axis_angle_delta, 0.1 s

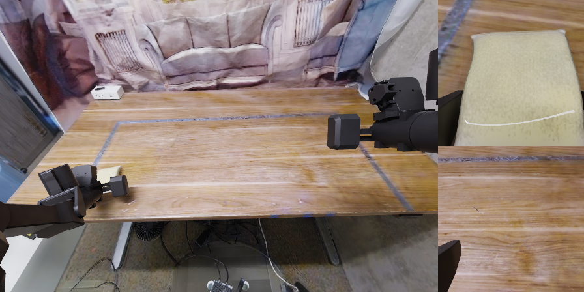R 359 -255 275, 76 -1 -64, -1 -100 0, 86. L 420 423 20, 78 15 -61, 18 -98 -2, 75. Camera 67 43 546, 69 -1 -72, -4 -100 -2

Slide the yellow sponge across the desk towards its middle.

right position: 0.0 0.0 0.0
left position: 1.1 0.1 0.1; rotation: -0.23 -0.20 0.95 0.3; gripper: 6.3
